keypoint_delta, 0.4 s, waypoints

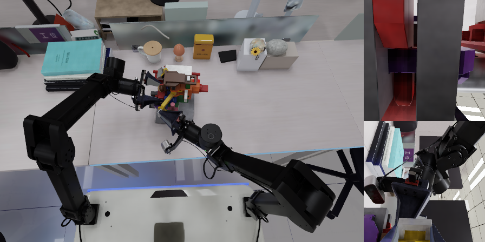R -58 584 269, -85 -1 53, 2 -100 1, 30. L -69 609 371, 97 25 -6, 6 1 100, 62. Camera 793, 1 92 39, 100 -1 0

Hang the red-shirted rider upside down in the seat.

R500500500501470500499530500 L500502499500500511499499490
